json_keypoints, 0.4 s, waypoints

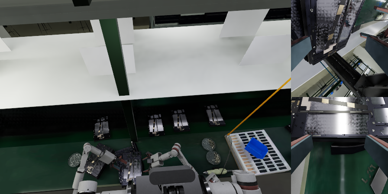R 258 109 110, -1 66 -75, 100 1 0, 78. L 259 263 133, -33 -74 -59, 25 -67 70, 78. Camera -70 75 1355, 63 -2 -78, -6 -100 -3
{"right": {"points": [258.6, 29.3, 199.9, 209.1, 108.6, 110.2, 306.7, 109.4, 110.2]}, "left": {"points": [298.5, 351.8, 204.5, 271.6, 230.4, 167.7, 247.2, 296.4, 99.1]}}

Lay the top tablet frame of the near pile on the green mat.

{"right": {"points": [259.9, 29.3, 196.8, 210.0, 108.6, 107.2, 308.2, 109.3, 106.9]}, "left": {"points": [298.7, 352.1, 202.2, 271.8, 230.8, 165.3, 247.4, 296.8, 96.8]}}
